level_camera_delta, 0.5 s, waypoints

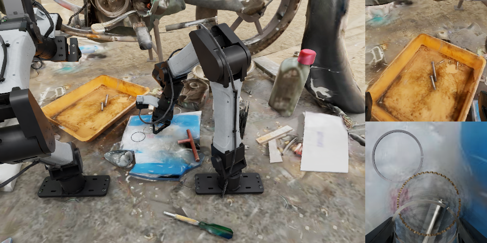R -103 600 685, -41 91 -10, -1 11 99, 55. L -374 332 721, 1 57 82, 100 -1 0, 98. Camera 636, -1 65 76, 100 1 0

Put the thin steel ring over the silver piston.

R504462504507500482495 L500500500
